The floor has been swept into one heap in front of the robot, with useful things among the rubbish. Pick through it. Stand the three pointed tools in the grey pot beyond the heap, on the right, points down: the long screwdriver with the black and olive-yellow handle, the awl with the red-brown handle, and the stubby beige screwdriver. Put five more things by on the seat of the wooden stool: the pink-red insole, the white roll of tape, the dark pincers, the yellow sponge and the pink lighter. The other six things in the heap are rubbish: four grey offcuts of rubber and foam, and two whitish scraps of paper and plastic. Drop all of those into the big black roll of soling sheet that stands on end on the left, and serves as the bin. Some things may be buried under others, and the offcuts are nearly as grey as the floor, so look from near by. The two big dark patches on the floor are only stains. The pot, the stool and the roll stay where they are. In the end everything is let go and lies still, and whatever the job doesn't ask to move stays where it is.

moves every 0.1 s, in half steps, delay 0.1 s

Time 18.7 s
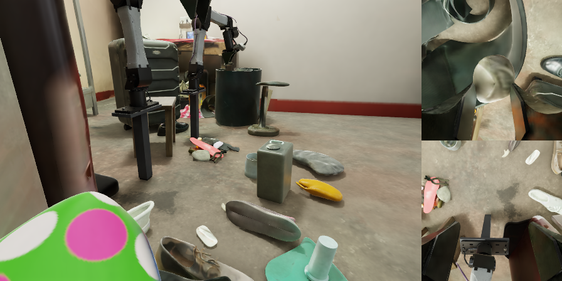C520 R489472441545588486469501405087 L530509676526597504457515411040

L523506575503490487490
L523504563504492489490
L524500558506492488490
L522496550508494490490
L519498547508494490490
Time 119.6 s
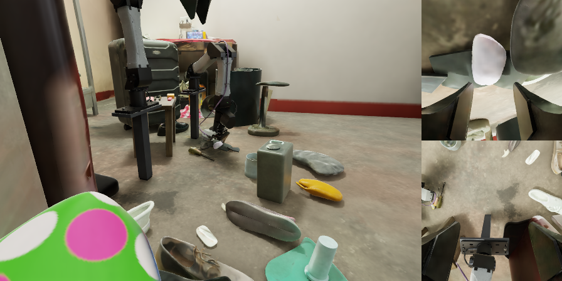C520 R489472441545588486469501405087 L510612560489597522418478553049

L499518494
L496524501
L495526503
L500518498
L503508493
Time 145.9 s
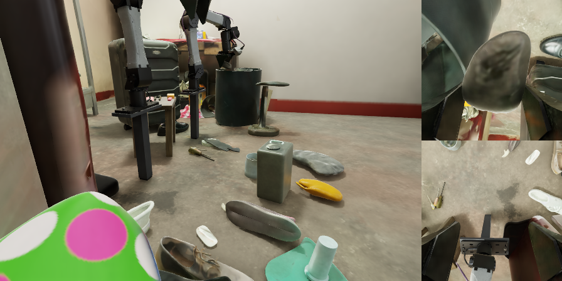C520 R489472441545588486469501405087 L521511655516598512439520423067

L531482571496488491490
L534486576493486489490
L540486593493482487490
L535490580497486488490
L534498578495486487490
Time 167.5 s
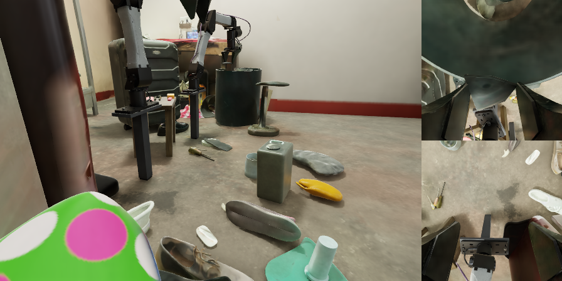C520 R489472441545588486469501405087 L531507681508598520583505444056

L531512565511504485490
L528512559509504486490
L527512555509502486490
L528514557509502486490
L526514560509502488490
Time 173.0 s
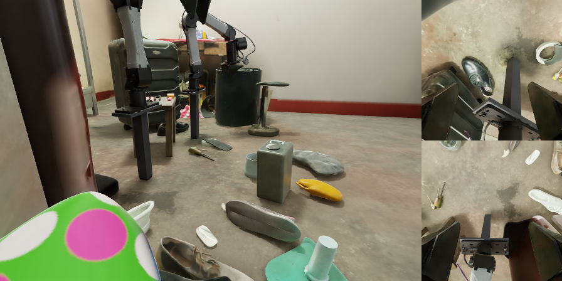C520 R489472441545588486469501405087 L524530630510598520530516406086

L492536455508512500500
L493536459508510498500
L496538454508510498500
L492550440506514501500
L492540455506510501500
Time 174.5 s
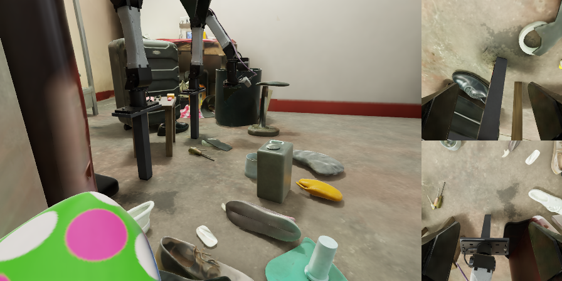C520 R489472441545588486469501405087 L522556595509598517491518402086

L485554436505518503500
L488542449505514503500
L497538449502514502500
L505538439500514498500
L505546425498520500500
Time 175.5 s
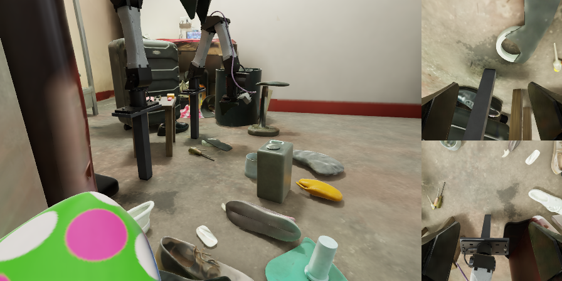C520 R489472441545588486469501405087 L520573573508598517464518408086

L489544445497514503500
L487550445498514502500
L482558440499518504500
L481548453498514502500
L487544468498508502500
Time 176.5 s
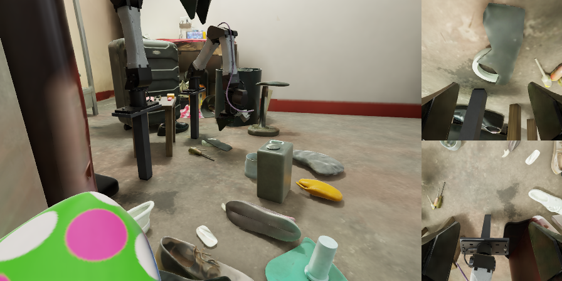C520 R489472441545588486469501405087 L518592559507599514450515415086

L490524492
L488522494500504502500
L488522494
L489522496
L487516497
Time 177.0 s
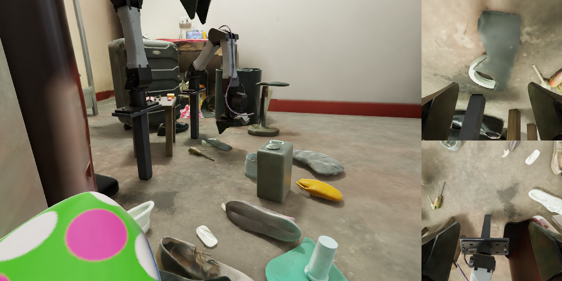C520 R489472441545588486469501405087 L518596557507599512449514415086

L487512499
L486506501
L488506501
L486506503
L486504503
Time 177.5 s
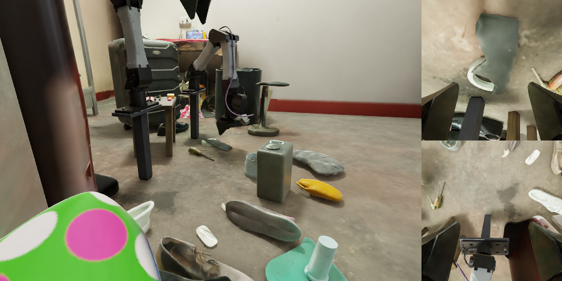C520 R489472441545588486469501405087 L518597557508599512448514415086

L488504503
L491502504
L495502503
L497500505
L497500503
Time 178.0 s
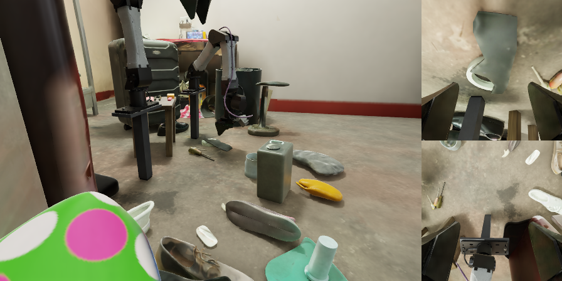C520 R489472441545588486469501405087 L517597556507599513447514416086

hold
L497500503
hold
L497498503
L498498502
L498498502
hold
L498500502
L498500502
L498498502
hold
L501530504
L503560503
L505562503
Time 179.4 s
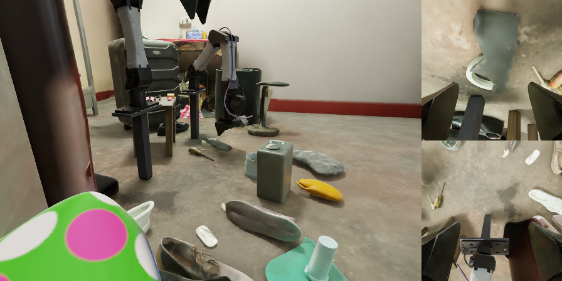C520 R489472441545588486469501405087 L516599557506599514447515416086

L512568497
L524566486492502492500
L530568481490502490500
L528564487490502492500
L524538488490502492500
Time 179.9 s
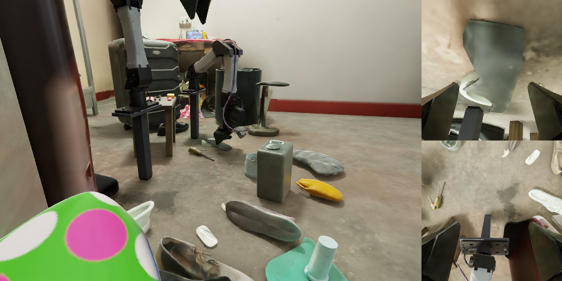C520 R489472441545588486469501405087 L514613559503598517447516417086

L524520486490502492500
L525506486492502494500
L522504489492502494500
L521504491493502495500
L518504496495502495500
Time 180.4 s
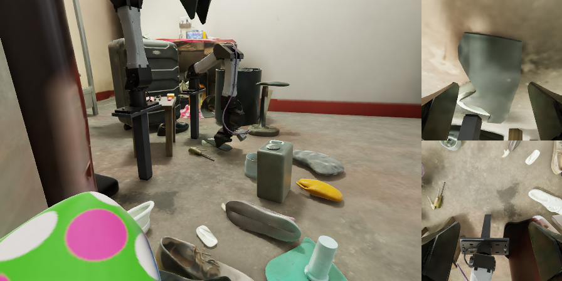C520 R489472441545588486469501405087 L515616558505599515447516417086

L516510498
L510516500
L504522501
L504526501
L506524501
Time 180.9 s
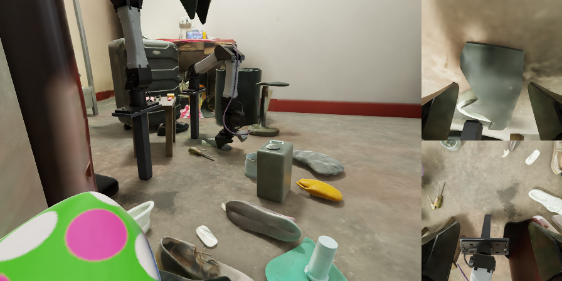C520 R489472441545588486469501405087 L517618559506599514447515417086

L508524498
L506516499
L505510497
L505510497500500498460
L505508497500498498460
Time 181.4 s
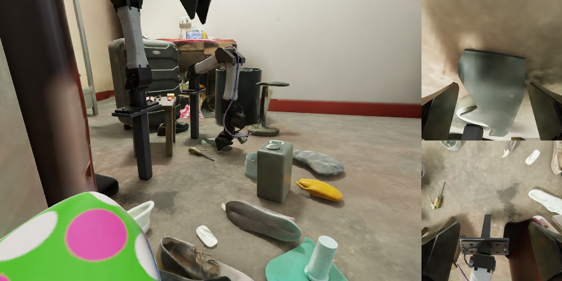C520 R489472441545588486469501405087 L517621559506599513446514417082

L504508499500498498460
L504508499500498498460
L504508499500498498460
L504496499
L504484499
L504462499
L502442500
L504414499
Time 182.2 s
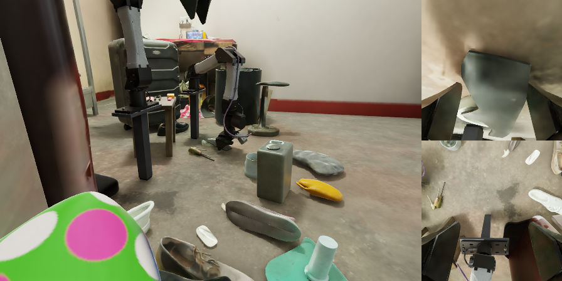C520 R489472441545588486469501405087 L517620559505599513446514417078

L510392491
L511376493
L505368497
L496400509
L489438517507498505490
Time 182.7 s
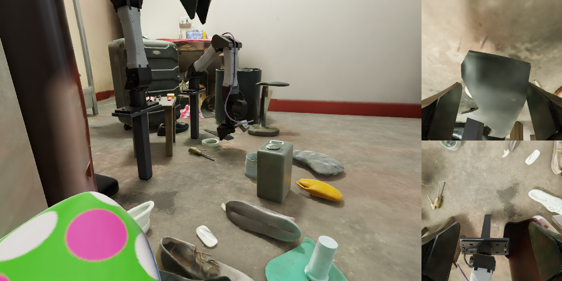C520 R489472441545588486469501405087 L519603556508599510446513417078

L483470522508498506490
L481478525510498506490
L486480520507498505490
L489480515505498503490
L492480510
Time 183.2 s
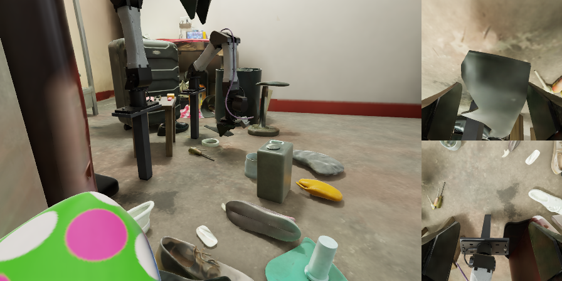C520 R489472441545588486469501405087 L518599558507599512446514417078

L499482504
L505488497
L503496497
hold
hold
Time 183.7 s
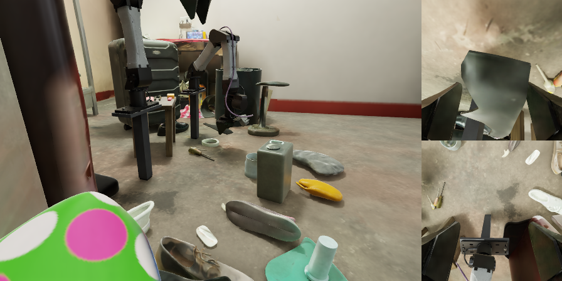C520 R489472441545588486469501405087 L517597558506599513446514417078

hold
L506474507502498500490
L513444513502496500490
L529416536502488500490
L542402556502482498490
L542404583506478501490
L532408601509480504490
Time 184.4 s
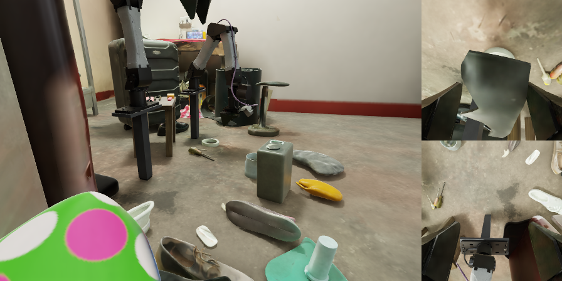C520 R489472441545588486469501405087 L523584563507599511456513411078

L523414610512482506490
L515414611512482506490
L511414612510482506490
L510414613508482506490
L508414613508482506490
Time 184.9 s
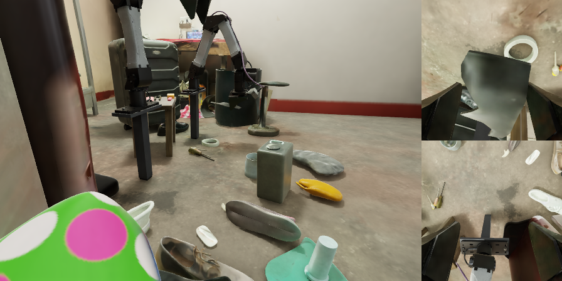C520 R489472441545588486469501405087 L531565583505599514476515404078

L506416614507484505490
L511414608507484503490
L520408604504486499490
L532402601503486495490
L534400603505488493490
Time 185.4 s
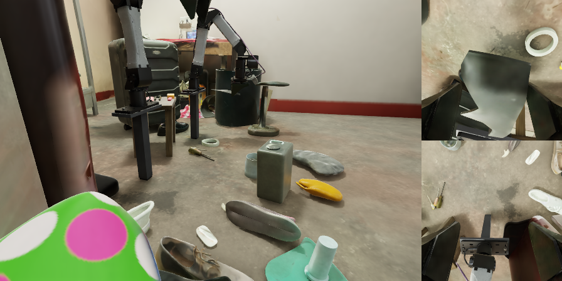C520 R489472441545588486469501405087 L533549605502599517497517401078

L530402604505488493490
L526402603505488493490
L524402605503488493490
L524402605502488491490
L522402606502488489490
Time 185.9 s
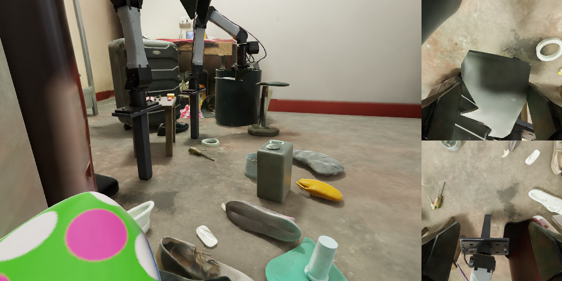C520 R489472441545588486469501405087 L538531627505598519515518403078

L520406604500488490490
L518412605497488488490
L520420604495488489490
L520434606493488489490
L525444607493488489490
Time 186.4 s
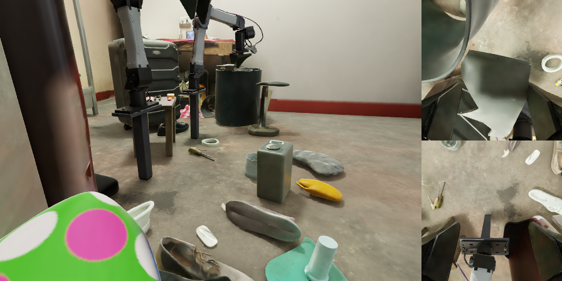C520 R489472441545588486469501405087 L540511651511597523534518408078

L526456597493490487490
L528466588494494485490
L531474579494496485490
L529488553495500489490
L534492560497500486490
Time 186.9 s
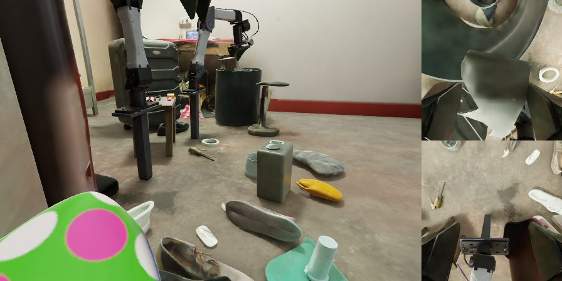C520 R489472441545588486469501405087 L540500670516596524548514413078

L536494568496498484490
L541490589499494480490
L537498572500498484490
L537504570500498482490
L541506573499498480490
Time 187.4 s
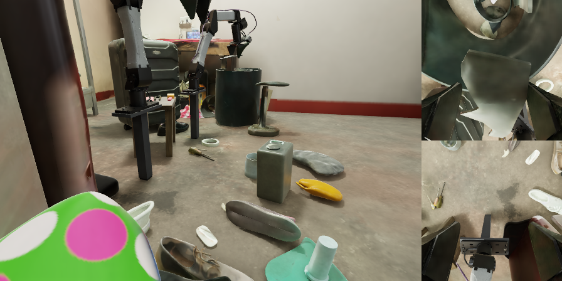C520 R489472441545588486469501405087 L542497682520595525555510417078

L546506582503496477490
L542510585503496477490
L541514571503498479490
L545512563503500479490
L544510556506500480490
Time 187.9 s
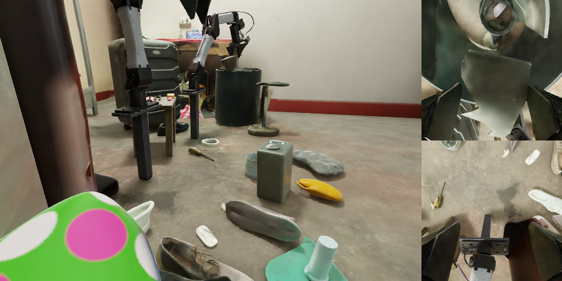C520 R489472441545588486469501405087 L543497693526593526561505421078

L544508547506502482490
L541510544506502482490
L544508547506502482490
L542510550508500482490
L543510554508500482490
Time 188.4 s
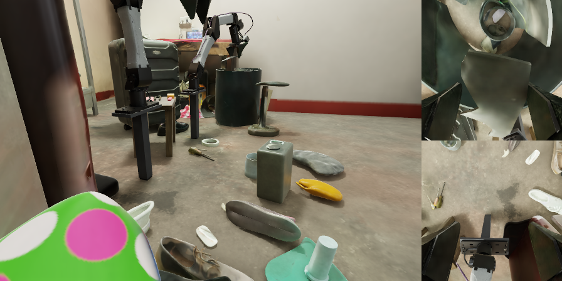C520 R489472441545588486469501405087 L544498697529592526562503422078

L542512550506500482490
L545512551508500482490
L541512546507500484490
L540508540507502484490
L541506536509502484490
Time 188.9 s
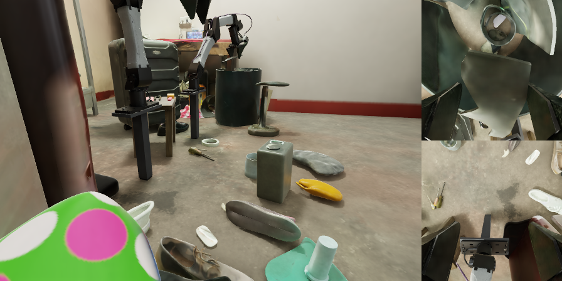C520 R489472441545588486469501405087 L545498700531591527564501423078

L538508532507504486514
L538508532507504486509
L536508531508504488509
L533508529508502488500
L526504525506502490500
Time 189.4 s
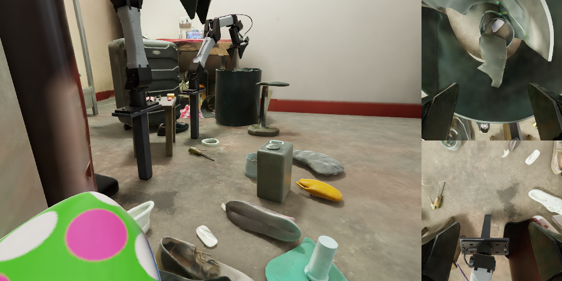C520 R489472441545588486469501405087 L547499701533590527563500423086

L517498519506502492500
L509496510
L503496505
hold
L496500499
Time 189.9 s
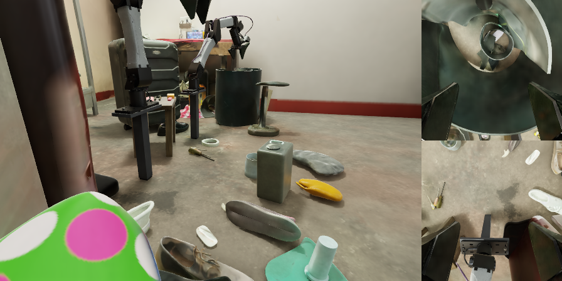C520 R489472441545588486469501405087 L550499704538588530563499422086

L495500497
L495500497
L497500497
L497500497
L497500497
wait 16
R502524516498484500460
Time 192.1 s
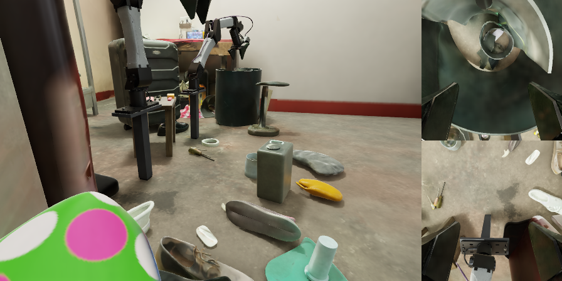C520 R489472441545588486469501405087 L550500704537588529563499422086

R501546533496470501460
R503564549494454499460
R510560553490446492484
R516556552489444488490
R520556551491442486500
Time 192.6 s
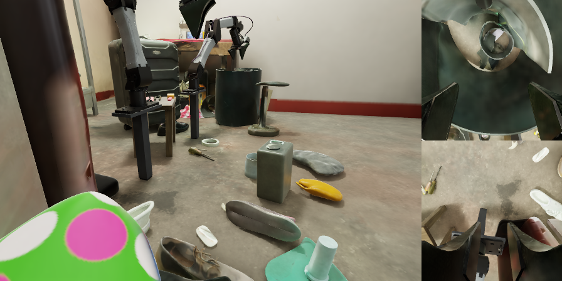C520 R487484449542591494488499401033 L550500704537588529563499422086

R524558550491442488500
R524558550491442488500
R524558552491442488500
R522558552493442487500
R520558553493442487500
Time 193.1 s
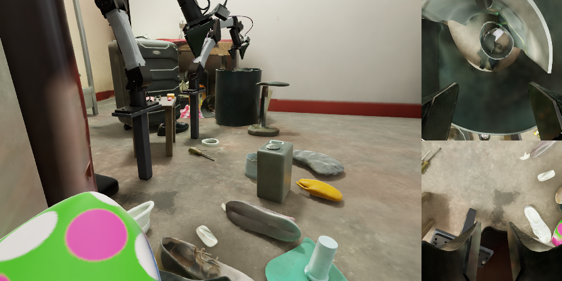C520 R487498459542591504522495402033 L550500704537588529563499422086

R521558555493442487500
R519558555493442487500
R519558555495442487500
R519560555495442489500
R519560557495442489500
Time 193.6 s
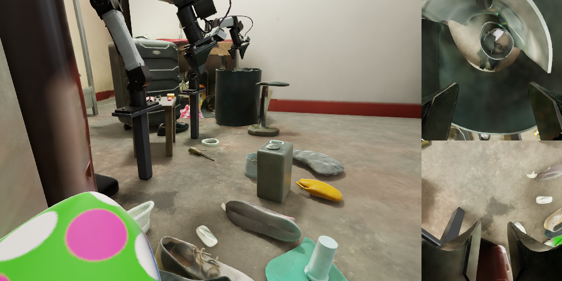C520 R488512468539591515553491416033 L550500704537588530563499422086

R520562559495442489500
R517566558496442491500
R517572558498442492500
R515576558499442494500
R514552544501458494500
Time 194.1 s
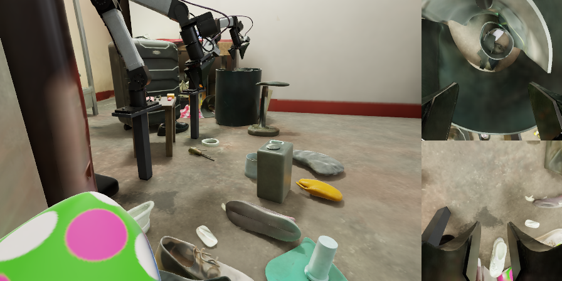C520 R488526478533591524578487439033 L550500704537588530563499422086

R515552546501458494500
R515556548501454494500
R507550541501462496500
R502558545502458498500
R507558550501454496500
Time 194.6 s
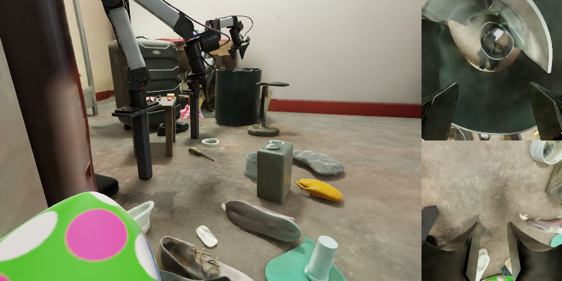C520 R489537485527592529591486461033 L550500704537588530563499422086

R505572558500446498500
R500578562500444498500
R501574559499444496500
R504570561499442496500
R506568560499442496500
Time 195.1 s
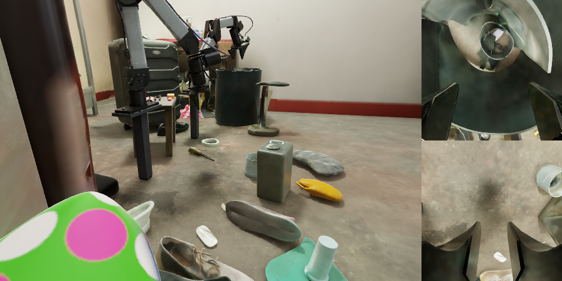C520 R489550494517593532599486491033 L550500704537588530563499422086

R504568561497442497500
R504566561497442495500
R504564563497442495500
R508564562496444493500
R512564563496444493500
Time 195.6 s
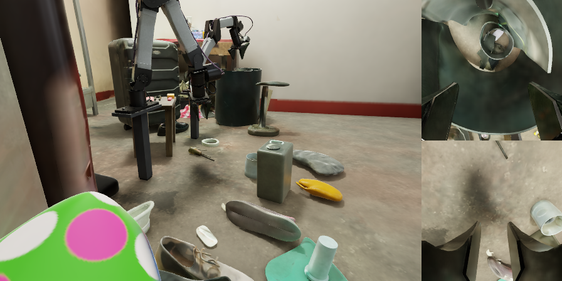C520 R488564504504595531596488526033 L550500704537588530563499422086

R510566563496444491500
R508570562496444491500
R507548541496460493500
R504552536494462493500
R502554534494464493500
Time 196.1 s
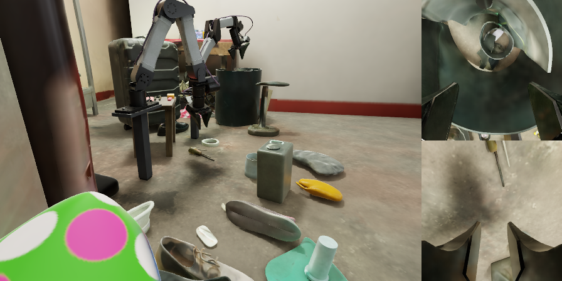C520 R488577514496596529583487554033 L550500704537588529563499422086

R495560532493464495500
R491560525493472495500
R496552517495480495500
R501546514497486497500
R501540512497488497500
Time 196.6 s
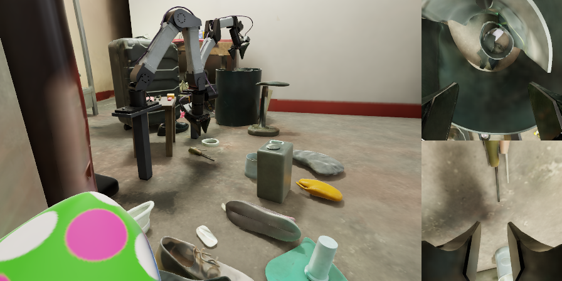C520 R487587520494596526572486568033 L550500704537588529563499422086

R500534510497490497500
R497530507496490499500
R495528505496492499500
R495528503496492499500
R492528502494492501500
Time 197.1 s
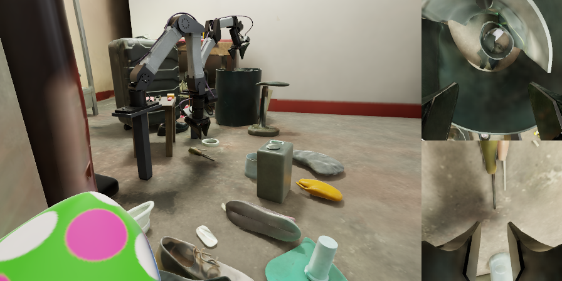C520 R487592522494596526569485570033 L550500704537588529563499422086

R492530500494492501500
R494524499494494501500
R493518495494496501500
R492514494496496501500
R492512494
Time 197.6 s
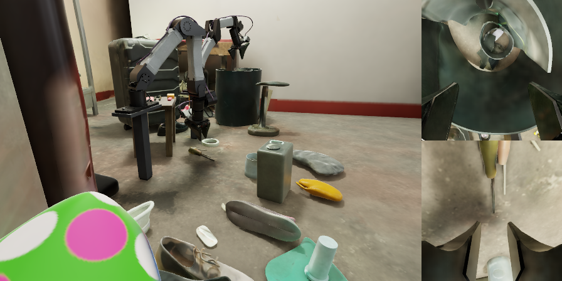C520 R487594523494596526568485572033 L550500704537588529563499422086

R492512494494496501500
R490512490495496503500
R490512492495498503500
R492508494
R495504497
